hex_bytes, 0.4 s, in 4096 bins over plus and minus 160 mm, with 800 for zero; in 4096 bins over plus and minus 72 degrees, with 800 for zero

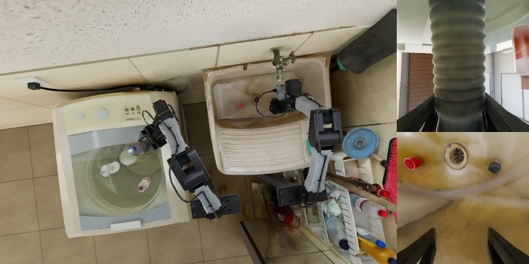R 396 1375 172, -17 99 -1, 97 17 20, 57. L -230 1163 -16, -72 48 -51, 59 2 -81, 49. Camera 1379, 0 100 4, 100 0 0

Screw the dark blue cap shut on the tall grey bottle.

88B91AB2277182D76A6968C17F084A8027FD809F20
